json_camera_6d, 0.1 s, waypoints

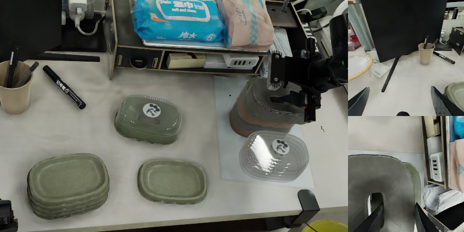R 227 -58 929, -48 17 86, 10 -97 24, 41. L -324 109 647, -31 -70 64, 93 -8 37, 88. Camera 772, 21 -61 -76
{"right": {"position": [0.227, -0.058, 0.929], "rotation": [-0.872, -0.198, -0.447, 0.096, -0.966, 0.240], "gripper": 0.041}, "left": {"position": [-0.324, 0.109, 0.647], "rotation": [0.212, -0.708, -0.673, 0.925, -0.077, 0.372], "gripper": 0.088}}

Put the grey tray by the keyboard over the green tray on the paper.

{"right": {"position": [0.229, -0.069, 0.934], "rotation": [-0.876, -0.189, -0.444, 0.091, -0.968, 0.234], "gripper": 0.025}, "left": {"position": [-0.324, 0.109, 0.647], "rotation": [0.212, -0.708, -0.674, 0.925, -0.076, 0.371], "gripper": 0.088}}
